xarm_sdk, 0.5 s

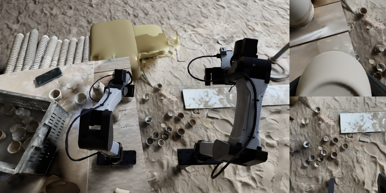R 274 -253 307, 47 0 -88, 0 -100 0, 98. L 362 170 74, 52 -5 -85, -11 -99 -1, 69. Camera -115 50 892, 47 1 -88, -1 -100 -2
right.set_servo_cartesian([273.7, -252.6, 306.8, 179.8, -28.1, 0.2])
right.set_gripper_position(850)
left.set_servo_cartesian([361.9, 170.4, 73.5, -179.4, -31.3, -6.5])
left.set_gripper_position(594)

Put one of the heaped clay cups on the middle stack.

left.set_servo_cartesian([294.5, 209.3, 118.0, -179.5, -30.3, 0.0])
left.set_gripper_position(579)
